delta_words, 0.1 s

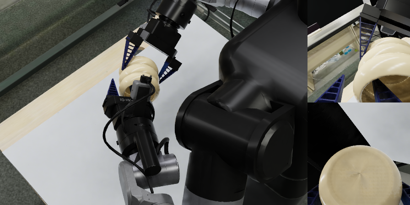R -37 963 686, -53 53 -66, 75 65 -9, 101. L -80 937 647, -22 14 97, 91 38 15, 44. Camera 1203, 0 85 53, 100 0 0

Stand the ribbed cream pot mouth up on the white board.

R right 0 tipaway 0 close 31 L down 1 tipaway 0 close 44
